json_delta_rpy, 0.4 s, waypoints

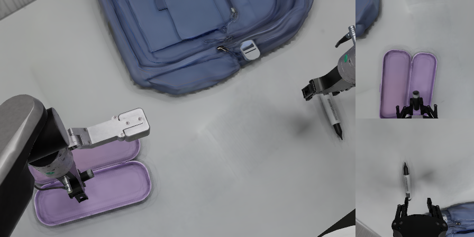R 273 -391 71, 10 5 -99, 43 90 9, 50. L 425 83 75, -7 -2 -100, -97 25 6, 17. Camera 184 38 980, 23 -18 -96, -62 -79 0

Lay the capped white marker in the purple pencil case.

{"right": {"position": {"x": -17.6, "y": -21.3, "z": -1.7}, "rotation": {"roll": -2.3, "pitch": 6.9, "yaw": 5.0}}, "left": {"position": {"x": -0.2, "y": 0.0, "z": -0.1}, "rotation": {"roll": -0.1, "pitch": 0.0, "yaw": 0.0}, "grip": 0.00}}
